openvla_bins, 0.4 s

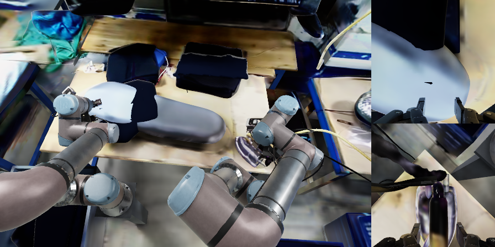R 352 91 1006, -2 51 86, -78 53 -33, 55. L -470 -91 1061, -13 -8 99, -96 27 -10, 46. Camera 1041, 2 -51 -86

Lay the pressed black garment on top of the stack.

128 125 122 128 128 128 159 130 128 128 128 128 128 134
